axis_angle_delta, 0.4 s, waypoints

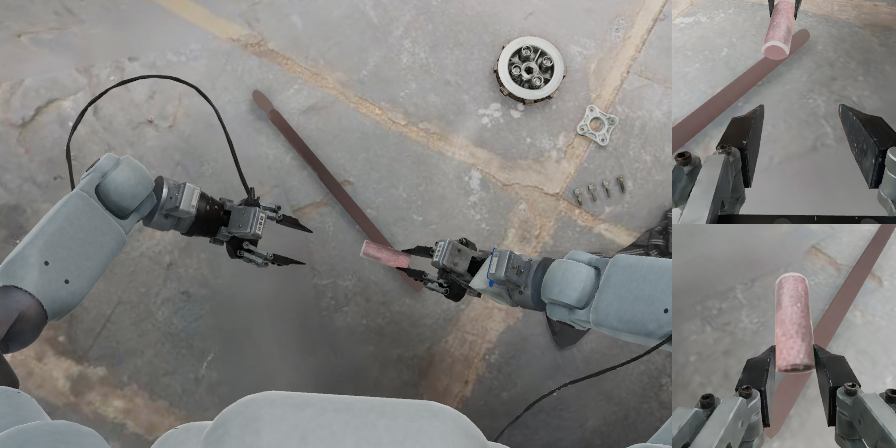R 337 -84 69, 20 74 -64, 97 -25 1, 26. L 345 74 88, -12 -85 -51, -99 13 1, 49. Camera 104 8 1442, 20 1 -98, 6 -100 0

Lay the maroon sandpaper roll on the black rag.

right position: -2.7 -11.9 0.2; rotation: 0.02 0.05 -1.00 20.0; gripper: 0.0
left position: 0.4 2.1 3.5; rotation: -0.74 -0.54 0.40 0.4; gripper: 5.0
